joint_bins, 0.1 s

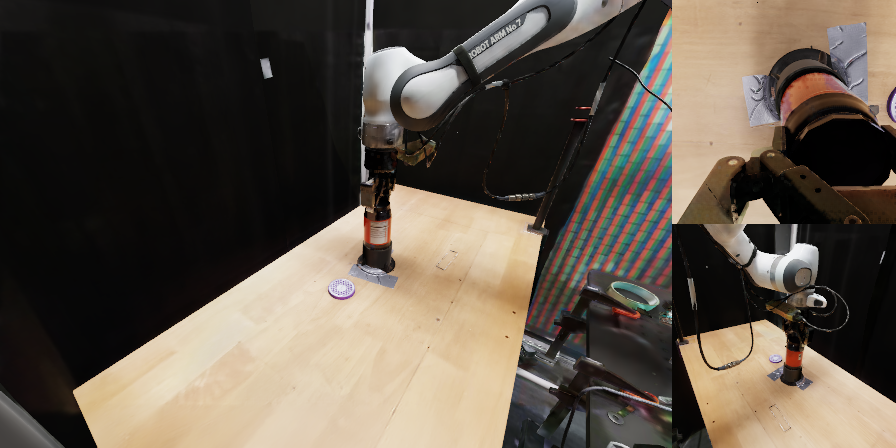R joints -7 34 20 -94 -13 125 9, 669 115 157, -1 0 -100, -14 99 0, 69. Camera 343 647 469, 58 -66 -49, -75 -66 -1

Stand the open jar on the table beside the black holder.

128 128 128 128 128 129 128 85
